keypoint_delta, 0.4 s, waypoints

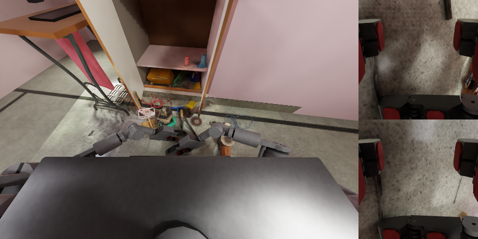R -52 872 213, -64 75 -16, -74 -66 -10, 106. L 13 870 360, 66 73 16, 73 -68 4, 106. Base. Camera 931, 0 84 54, 100 0 0

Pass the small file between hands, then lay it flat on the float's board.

R500491500500501501500501500 L498493500501500499501500497
